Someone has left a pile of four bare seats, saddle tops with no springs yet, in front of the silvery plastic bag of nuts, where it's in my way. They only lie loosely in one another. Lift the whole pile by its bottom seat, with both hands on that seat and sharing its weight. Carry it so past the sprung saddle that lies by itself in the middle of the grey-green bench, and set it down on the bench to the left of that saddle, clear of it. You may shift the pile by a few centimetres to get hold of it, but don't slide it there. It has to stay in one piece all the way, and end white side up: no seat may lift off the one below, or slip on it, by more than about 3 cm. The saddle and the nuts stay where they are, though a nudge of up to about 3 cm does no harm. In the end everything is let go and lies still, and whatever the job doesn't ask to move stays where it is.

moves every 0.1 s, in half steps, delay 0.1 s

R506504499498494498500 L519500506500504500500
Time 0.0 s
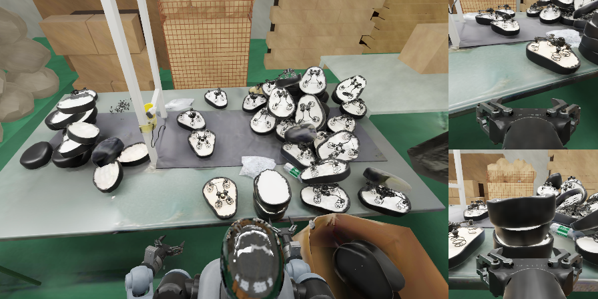C548 R574779383494525597600500506104e582760220 L437785357525561576596498471104e444749213

R510508499496486496500 L539502512498510502500
R522514502493476493500e604480513 L571498523498518502500e435490511
R528518503493470491500e621476523 L593498526500522502500e420492521
R537522506490466485500 L615502524498528504500
R537524510489464487500 L626500527496528504500
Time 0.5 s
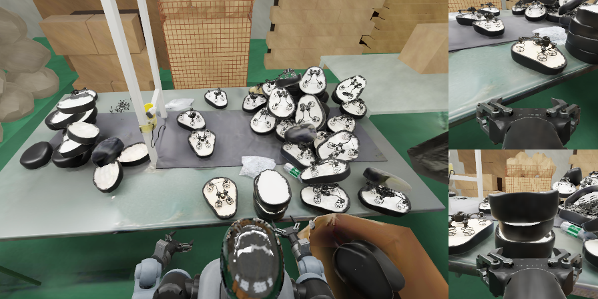C548 R577783383473531591595495530104e601756225 L456786362534563570590499456104e428747222

R540522516489462487500 L630492530498530502500
R540526518489462487500 L631498522496532504500
R539526522491462487500 L627506521497530506500e329444687
R539526526491462487500 L627508521499530506500
R537528530489462487500 L622508527499530506500
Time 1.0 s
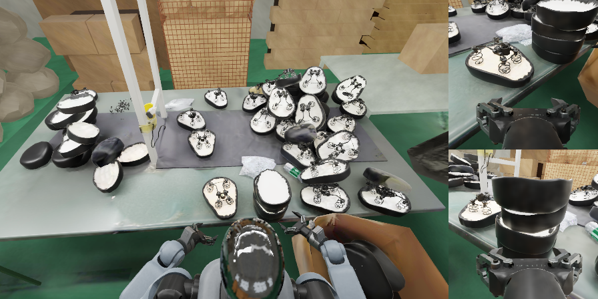C548 R584788387446544572577490563104e625749243 L490786369549566557576500435104e394740257

R536526534489462487500 L620508533499530506500e465480721
R536526538489462487500 L613512544499532506500e497478716
R537528542489460487500 L616516552499532506500e526482706
R535530548489458487500 L612524568499532508500e551486692
R536528554489460487500 L608528573501534508500e568488668
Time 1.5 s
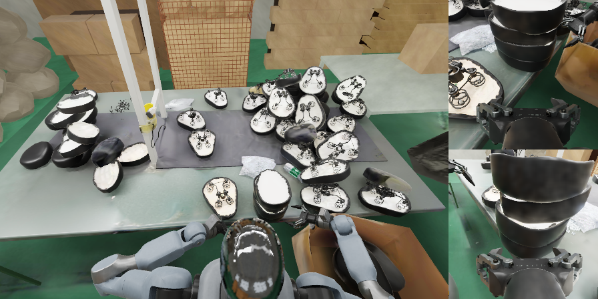C548 R590796395429557541545492589104e637743275 L522789378561569539554499416104e393737306

R532528559489460487500 L587540583499532508500
R527528559489458487500 L576548590497530506500
R520524558489464489500e467454662 L554552595499524506500
R518522554489470491500e481406655 L536554593499520506500e568468589
R524522536491478491500 L518546574499514506500e552462569
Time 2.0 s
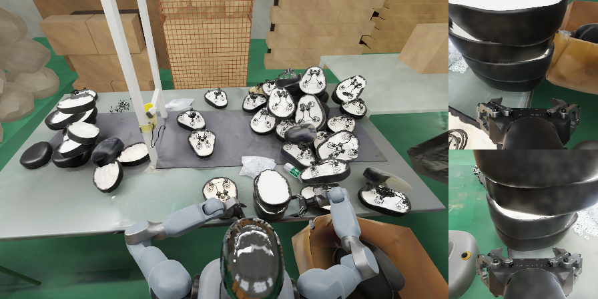C548 R593802407425566508508497600104e632737312 L543800396567572519528499404104e410735335

R525520525493484489500e475406603 L507534562500510504500
R525512511495494490500 L499520532
R521508504497498492500 L496510515
R508504499
hold
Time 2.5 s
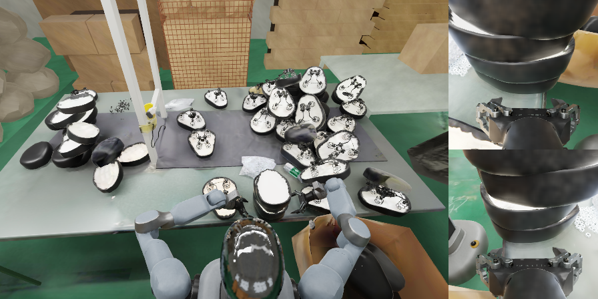C548 R596805410428570500501501600104e628724328 L543804404566573516524500403104e418732344

hold
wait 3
R476520499500498502500 L517522506
R453542497500496504500 L532544513
R457550497 L527550511
R478544500 L514544517e530504515
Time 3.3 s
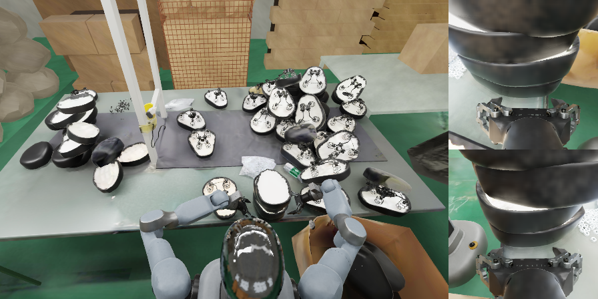C548 R589811410427568499498500600104e626726329 L549810406567573516523500403104e422733345

R488530501 L511530513e524496516
R486524498 L513522507
R481516496 L517512506
R477510496 L519508508
R479506494e506490501 L517506506
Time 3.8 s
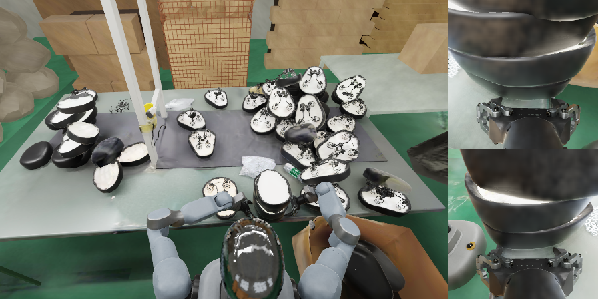C548 R585815411427569499499500600104e623728331 L552816408566573516524500403104e427734348

R481504494e510486499 L519500504
R485498496 L516494500e511488513
R487494495 L514490498e507482513
R490484497 L512480497
R490478499 L512472497
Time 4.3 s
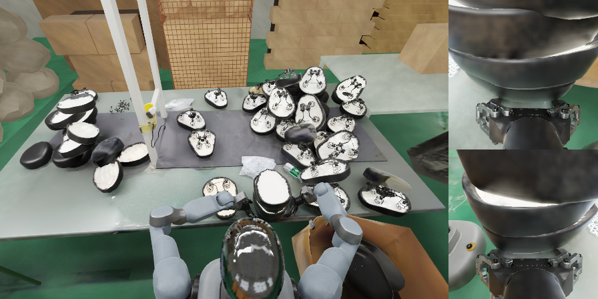C548 R584816410428569499500501600104e626726330 L553816408565574516525500403105e429732350

R490472501 L512466499
R490466505 L510460503
R491466507e510474503 L513458505
R491468507e509474505 L513458507e499474512
R493478507 L515466504e501476512
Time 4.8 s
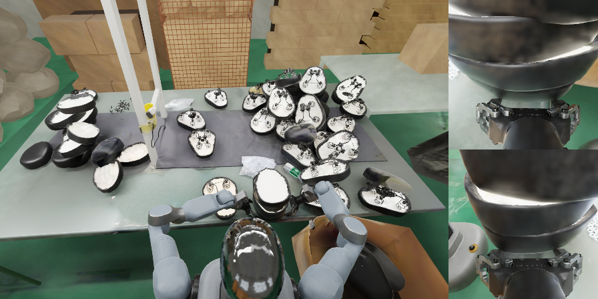C548 R584811409428569499500502600104e628723329 L553812407565575515525499403105e428730351

R491486507 L513474507
R490490505 L513480505
R490490505 L513480505
R490490505 L513480505
R490490505 L513480505
R490492503 L510482503
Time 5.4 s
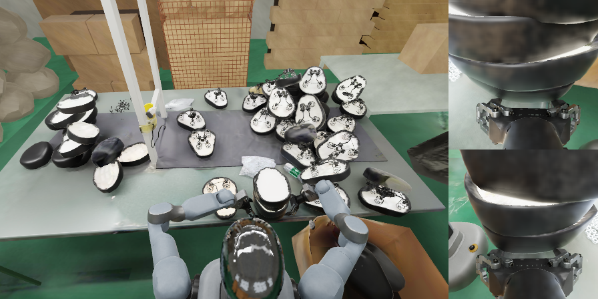C548 R584810410428569499500501600104e629722329 L553811408565574516524500403105e428728352

R492494503 L510486501
R492496501 L512486501
R492496501 L512486501
R492496501 L512486501
R494496501 L512486501
R494496501 L512486501
R492496501 L512486501
R492498501 L512486501
R494498501 L512486501
R494496501 L512486501
R492496501 L512486501
R492482501 L512470501
R492466499500498504500 L512454499
R488444497503498508500 L512430497505502489500
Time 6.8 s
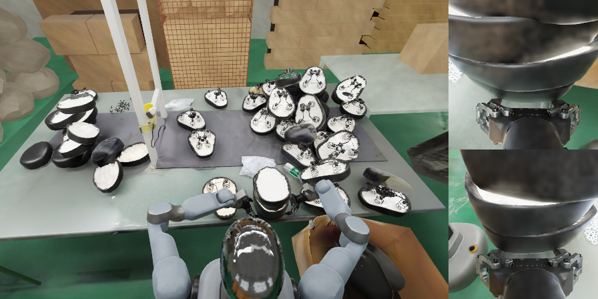C548 R584807410427569499500501600104e631720327 L553808408565574516524499403105e426727351

R485434492503498508500 L511418493508502483500
R480418482503498510500 L506406481508502481500
R473408475503498514500 L501396474508502479500e447474478
R460402464504498516500 L488390463507504487500
R450402451504498516500 L475390452506506497500
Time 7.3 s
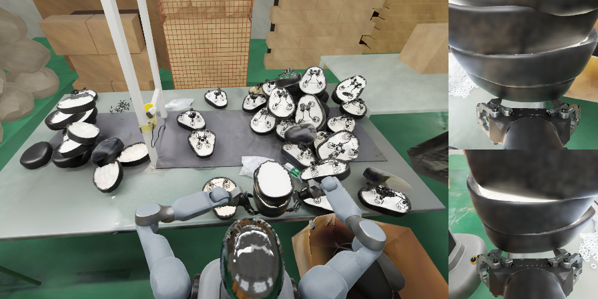C548 R580787405421562501501499600104e639713318 L551787403574565519524501403105e414721346

R434412445503500510500e542458439 L458400446504506500500
R421420442e536458444 L445412442504506498500
R403438442500498504500 L426438444502506498500
R392452445502500504500 L414456447500506498500
R380468455 L405472460500506498500
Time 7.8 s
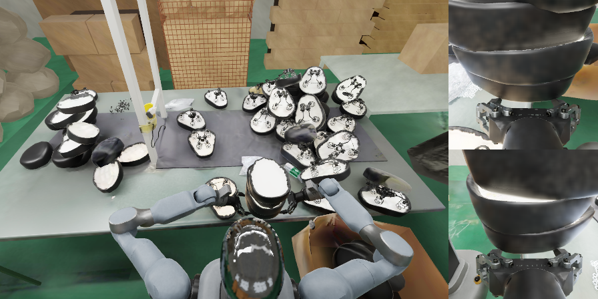C548 R561771392419558504504499600104e647707306 L532769392574565518521503402105e397710333

R379476463502500502500 L402480466500506498500
R374484471502502502500 L397490475500506498500
R373488476 L395496481500508498500
R373492479500500504500e480536534 L394498487500508498500
R372490484500502504500e472544539 L395498493500508498500
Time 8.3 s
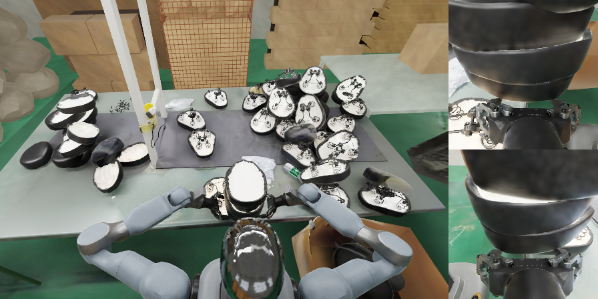C548 R532769387420559508509498600104e645709309 L503767387575564514515504401105e383703313

R370490488502502504500 L393498497498506500500
R370488492502502504500 L393498499498506500500
R373486494502502504500 L394498501498506498500e487502457
R373484496502502504500 L394500503498506498500e490506465
R371484498502502504500 L394502505498506498500
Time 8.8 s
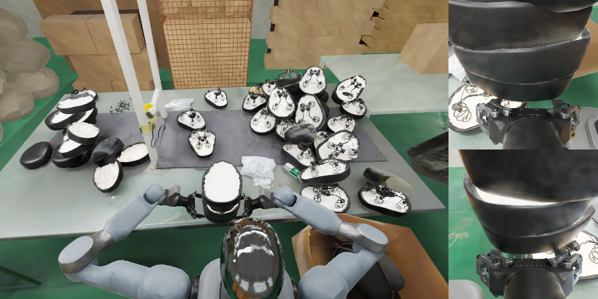C548 R503770386421559512514499599104e634718322 L473766388576565510510504401105e378700301

R371482500502502504500 L394502507498506498500
R372482504503502506500 L394500509500506498500
R372480508503502506500 L395500511500506498500
R373486512 L395502515498504500500
R375488516504502504500 L396504521498504502500
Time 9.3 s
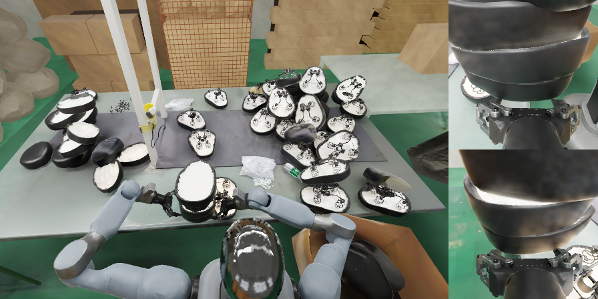C548 R473770388421560515518499598104e615726338 L443767391575565506505504400105e378701299

R380500521502502502500e402498561 L402514525499504506500
R382510525502502500500e398486559 L404524526499502508500
R399534533 L419548533499502510500e517528546
R411554534502500500500 L431572534497502512500e522534554
R439582531e428508520 L461594528497500510500
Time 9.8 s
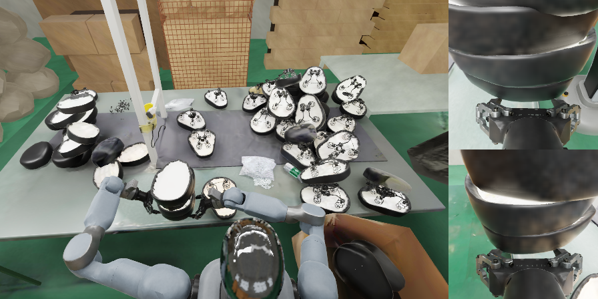C548 R448779394423562517520498598104e593728349 L417778398568573505502504400105e381705307

R456594525500500500500e441510510 L478602522497498510500
R474594519502500498500 L496604515497500508500
R479588514 L501600510496500504500
R483572508 L506588503498500502500
R485560506 L508578501
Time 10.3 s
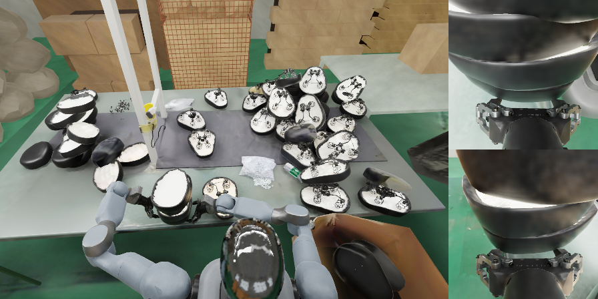C548 R443804398425564517521498598104e581733350 L413803402562579505503504400105e386712317

R484540504 L508558499
R484530502502498502500 L508546497
R484518502500498500500 L508534497496500498500
R486512502498500500500 L508528497494500497500
R492512501498500500500 L506524499493500495500
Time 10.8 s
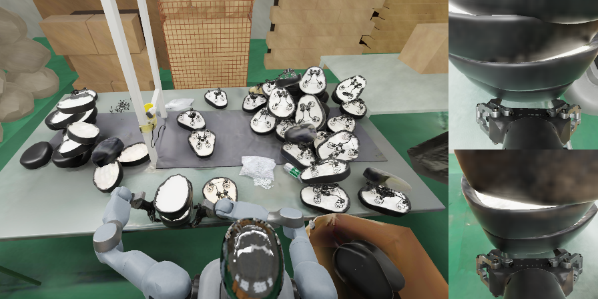C548 R443815398426566516521499598104e577737349 L412813403562579504503503400105e390718322

R494514501498498500500 L502524498493500493500
R494508501 L502516498496500496500
R494504501 L502510498
R496504498 L504506496
R496504498 L504506496
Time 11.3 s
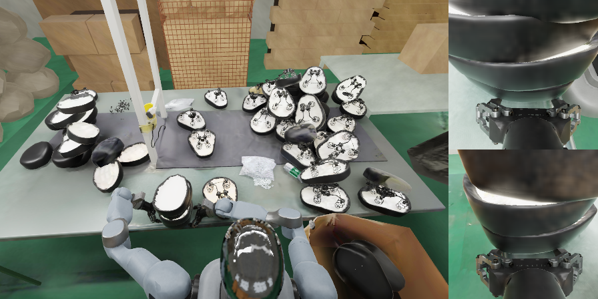C548 R443816399426566515520501598104e576737349 L412816403564577502502501400105e394721326

R496504498 L504504496
R496504498 L504504496
R496504498 L504504496
R496504498 L504504496
R498504498 L504504496
R498504498 L504504496
R496504498 L504504498
R496504498 L504504498
R498504498 L504504496
R508502497500502498500 L494502497498498498500
R520502496500504496500 L482502498
R529494493499508490500 L472494497498492500500
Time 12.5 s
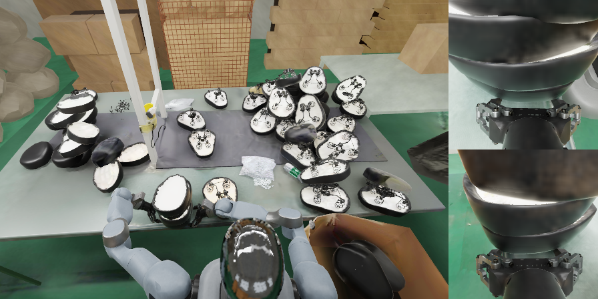C548 R444815398427566515521501598104e577737349 L412816403565576502502500400105e394721326

R535490492498512486500 L462486498498488502500e482486484
R531474485497518486500 L453470495498484502500
R528466479497522486500 L453464495498480502500
R525452469497520490500e528488501 L453450493498480502500
R532446462497520494500e535480504 L457444493498482502500
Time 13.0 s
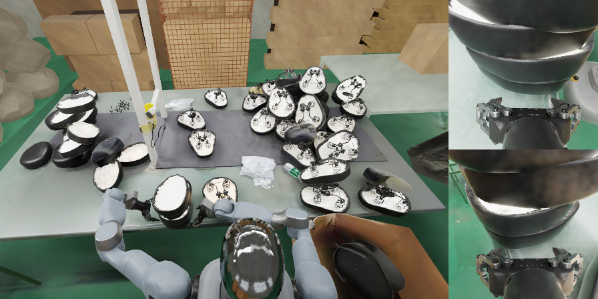C548 R451806394438574524539502592104e583736348 L403807403564577510517499401105e389717321

R534452476502516496500 L466450498500486502500
R524462477502510498500 L467464495500488500500
R515486486e513480507 L479484496500492500500
R510502497e505482508 L485498494
R509510505 L491504495
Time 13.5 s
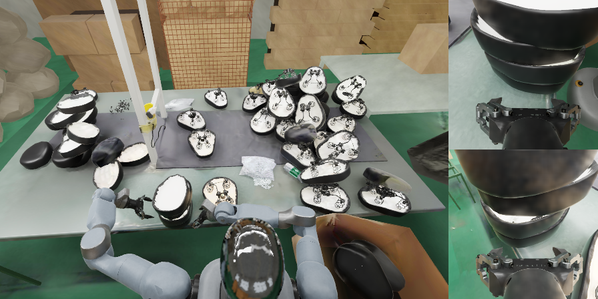C548 R455797390441575530546501589104e588732349 L398799403563576516524501403105e384711314

R509512505 L489504495
R509510505 L489504495
R509510505 L489504495
R509510505 L487504495
R509510505 L487504495
R509510505 L487504495
R509510505 L487504495
R506508503 L487504495
R502506500 L487504495
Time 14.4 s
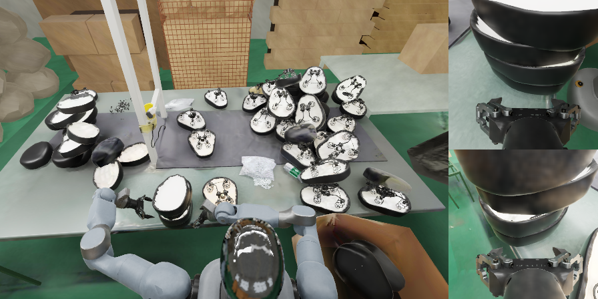C548 R456798390442575530546500589104e589731350 L398799403563576516524501403105e384711314

R502504500 L487504495
R502504500 L489504495
R502504500 L491504495
L494502497
L496502496
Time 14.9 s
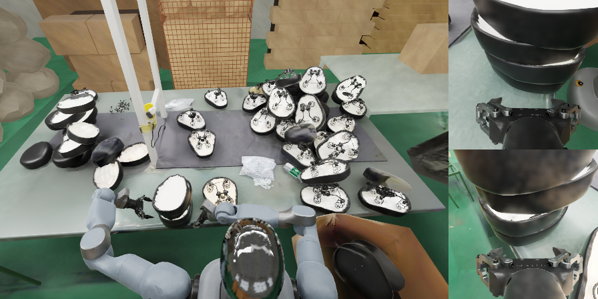C548 R456798390442575531547500589104e589731350 L398799403563576516525500403105e384711314

L496502496
L496502496
L496504496
L496504496
L496504496
L496502496
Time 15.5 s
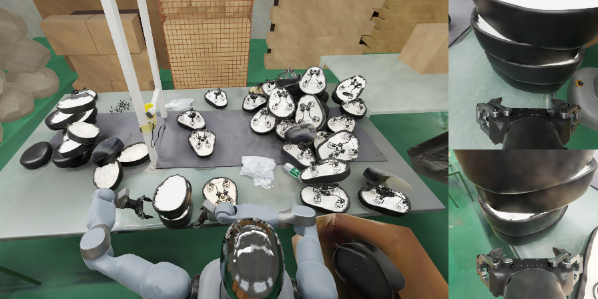C548 R456798390442575531547500588104e589731349 L398799403563576516525500403105e384711314

L496502496
L496502498
L498502498
L498502498
hold
